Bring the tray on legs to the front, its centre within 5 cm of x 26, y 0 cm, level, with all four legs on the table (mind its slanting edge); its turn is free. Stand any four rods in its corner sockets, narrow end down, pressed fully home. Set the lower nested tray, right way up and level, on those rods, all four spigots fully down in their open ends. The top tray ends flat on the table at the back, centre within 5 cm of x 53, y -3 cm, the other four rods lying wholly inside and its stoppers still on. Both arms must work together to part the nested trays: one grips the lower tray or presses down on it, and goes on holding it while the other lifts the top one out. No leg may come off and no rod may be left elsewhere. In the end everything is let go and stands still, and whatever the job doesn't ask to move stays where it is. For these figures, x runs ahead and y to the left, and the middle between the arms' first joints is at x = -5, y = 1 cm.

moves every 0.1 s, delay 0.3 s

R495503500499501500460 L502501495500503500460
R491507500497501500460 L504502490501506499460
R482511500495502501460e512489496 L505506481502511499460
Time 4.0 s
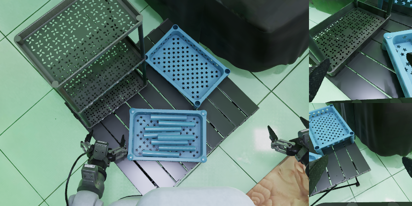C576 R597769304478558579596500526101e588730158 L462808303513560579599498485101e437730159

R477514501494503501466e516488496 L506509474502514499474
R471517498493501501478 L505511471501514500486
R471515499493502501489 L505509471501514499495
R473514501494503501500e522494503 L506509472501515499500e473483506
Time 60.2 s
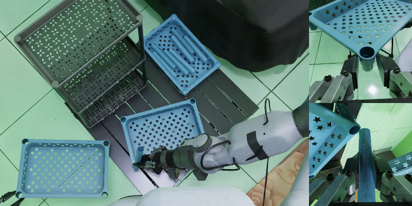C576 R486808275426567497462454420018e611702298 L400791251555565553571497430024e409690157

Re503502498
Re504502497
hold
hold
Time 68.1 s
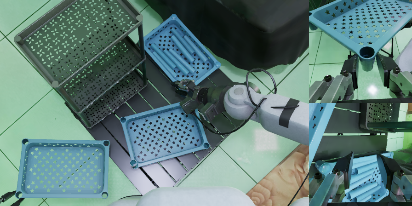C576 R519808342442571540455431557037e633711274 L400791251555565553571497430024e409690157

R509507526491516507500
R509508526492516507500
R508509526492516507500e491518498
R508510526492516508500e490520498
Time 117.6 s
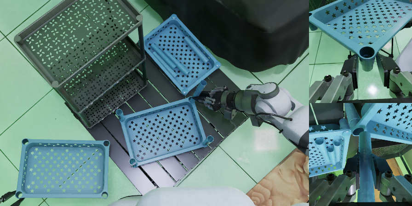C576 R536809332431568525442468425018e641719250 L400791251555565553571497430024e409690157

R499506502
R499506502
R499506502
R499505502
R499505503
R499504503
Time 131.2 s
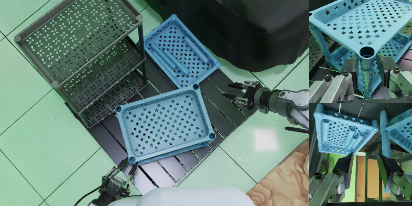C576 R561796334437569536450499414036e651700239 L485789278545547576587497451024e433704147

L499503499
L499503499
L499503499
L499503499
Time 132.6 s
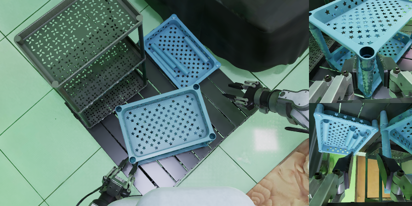C576 R561796334437569536450499414037e651700239 L485789278544548576587498451024e434704147

L499498500
L500498500500501500500e493498502
L502497500e493499502
L503497501
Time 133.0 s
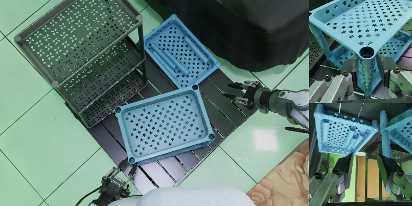C576 R561796334437569536450499414037e651700239 L485789277544549576587498451025e434703147

L504498501
L503498502
L502497502
L501497502
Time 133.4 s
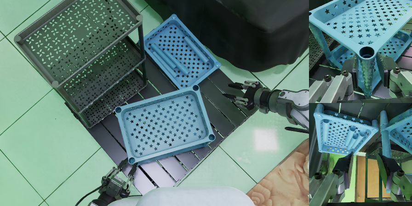C576 R561796334437569536450499414037e651700239 L485789277544549575587498451025e432703147

L500497502
L498497502500499500500
L498497501
L498498500501500500500
L500498500
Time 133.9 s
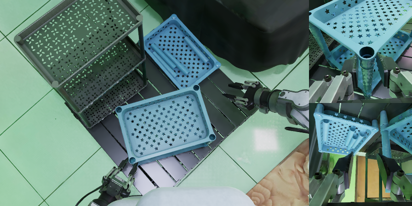C576 R561796334437569536450499414037e651700239 L485790277544549575587498451025e432703147

L502499501
L502499501
L502499501500500501500
hold
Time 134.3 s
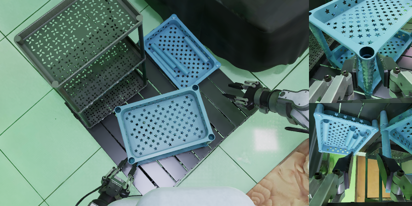C576 R561796334437569536450499414037e651700239 L484789277543549576587498451025e432703147

L502497502
L501497502
L501497501
L501497501
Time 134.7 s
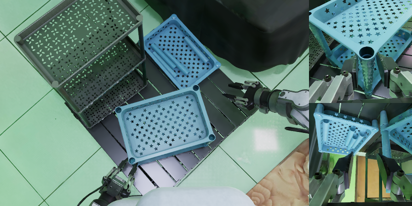C576 R561796334437569536450499414037e651700239 L485790277543550575587499451025e433703147

L501497501
L501497501
L501497501
L501498502
L501498501
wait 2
L501499501
L500500501
hold
L498500500
L499500500
hold
L501501499500501501500
L502501500
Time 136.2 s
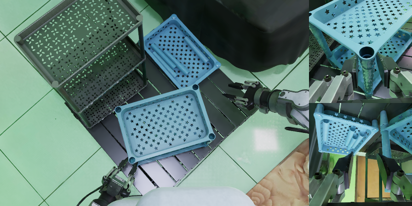C576 R561796334437569536450499414037e651700239 L485789278543549576587499451025e433703147

L503501500
L503501501
L501501502
L499500502500499500500
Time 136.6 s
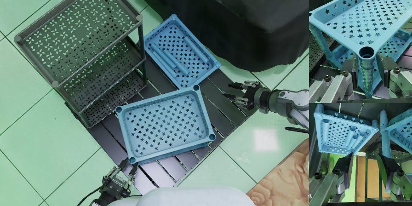C576 R561796334437569536450499414037e651700239 L485789278543550575587499451025e433703147

L497500501
L497500500
L497501499
L497501498
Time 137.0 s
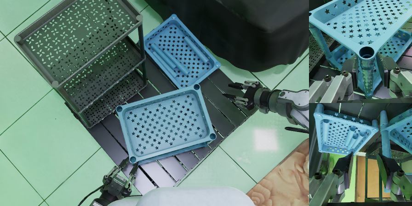C576 R561796334437569536450499414037e651700239 L485790278543550575587500451025e433704147

L499501499e494499502
L501502500499501501500e495501502
L502502500
L502501500
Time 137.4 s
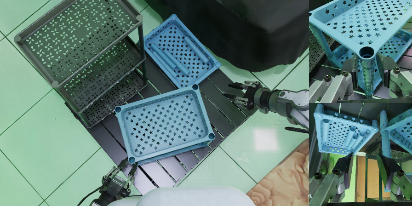C576 R561796334437569536450499414037e651700239 L484789278542550576587499451025e433703147

hold
hold
hold
hold
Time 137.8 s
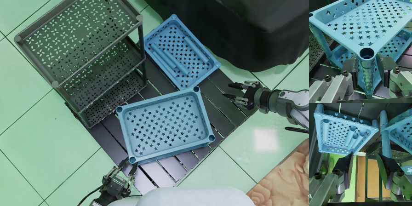C576 R561796334437569536450499414037e651700239 L485790278543550575587500451024e432703147

L500502500500499499500
L500504500500499497500
L500503500500499498522
L500501500500500500522
L500500500500500500516
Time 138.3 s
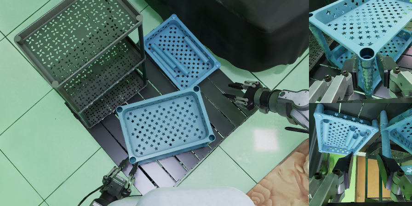C576 R561796334437569536450499414037e651700239 L485790278543550575587499451024e432704147

hold
hold
hold
hold
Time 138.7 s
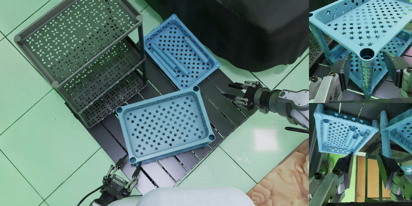C576 R561796334437569536450499414037e651700239 L485791278543549576588498452046e432704147

L495500493
L491500486
L483495481
L479487481
L474473485
L470462489
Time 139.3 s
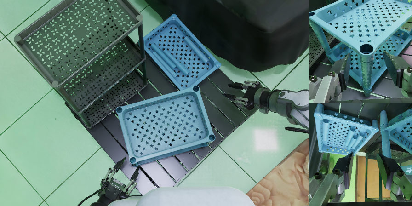C576 R561796334437569536450499414037e651700239 L483790274543549576588498452046e431699147

L481474495
L494492498
hold
hold
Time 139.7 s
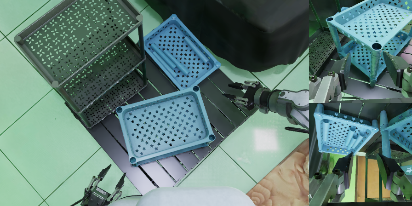C576 R561796334437569536450499414037e651700239 L473779269543549576588497452046e427683146

hold
hold
hold
hold
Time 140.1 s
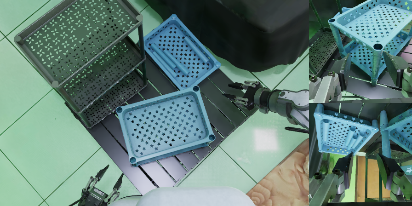C576 R561796334437569536450499414037e651700239 L472778269543550576588498452046e426681146

hold
hold
hold
hold
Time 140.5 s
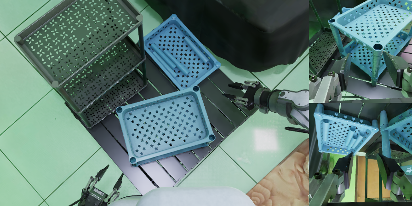C576 R561796334437569536450499414037e651700239 L472778269543550576588498452046e426681146

hold
hold
hold
hold
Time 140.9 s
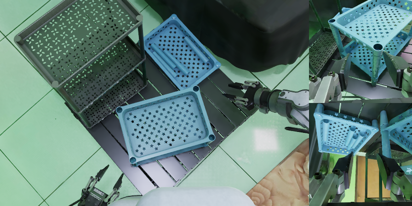C576 R561796334437569536450499414037e651700239 L472778269543550576588498452046e426681146

done
